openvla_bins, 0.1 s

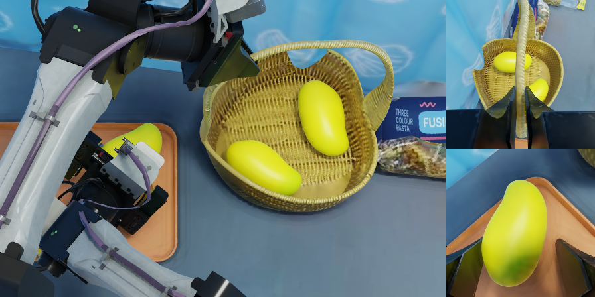R -143 28 1064, 38 -60 71, 77 63 12, 85. L 32 -102 877, 89 4 45, 18 88 -44, 9. Camera 1047, 0 -33 -94

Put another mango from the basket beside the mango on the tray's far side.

134 128 118 132 123 123 250 128 128 128 128 128 128 0
